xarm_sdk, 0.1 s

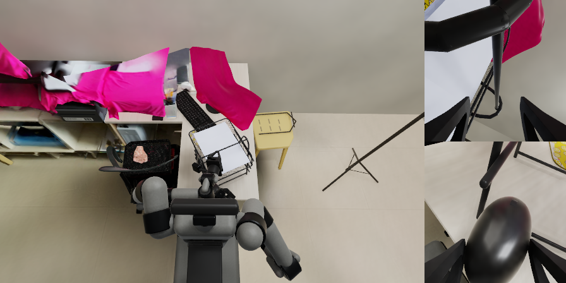R 238 -59 48, 63 57 -52, 74 -65 19, 61. L 355 -50 303, 92 -22 -33, 37 17 91, 49. Camera -143 -11 1314, 50 -1 -87, 1 -100 1
right.set_servo_cartesian([238.0, -58.7, 47.9, 160.4, -56.3, 65.4])
right.set_gripper_position(577)
left.set_servo_cartesian([355.5, -50.0, 302.9, 109.8, 13.7, 81.3])
left.set_gripper_position(462)

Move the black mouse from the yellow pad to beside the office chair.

right.set_servo_cartesian([205.9, -54.1, 39.4, 164.1, -56.2, 61.6])
right.set_gripper_position(198)
left.set_servo_cartesian([355.5, -49.7, 302.6, 109.8, 13.7, 81.3])
left.set_gripper_position(472)
